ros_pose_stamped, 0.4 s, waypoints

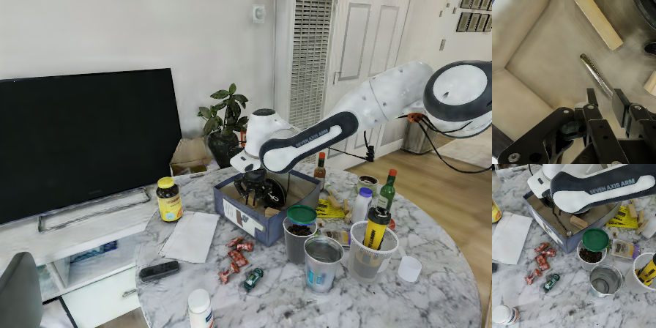R 803 72 72, 16 1 -99, -77 -62 -13, 23. Camera 267 607 601, 65 -62 -45, -70 -71 -2
pose: {position: {x: 0.8030, y: 0.0722, z: 0.0721}, orientation: {x: -0.898, y: 0.433, z: -0.072, w: 0.040}}
gripper: {position: 0.0226}

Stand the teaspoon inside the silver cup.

pose: {position: {x: 0.8100, y: 0.0706, z: 0.0567}, orientation: {x: -0.987, y: 0.120, z: -0.105, w: -0.001}}
gripper: {position: 0.0220}
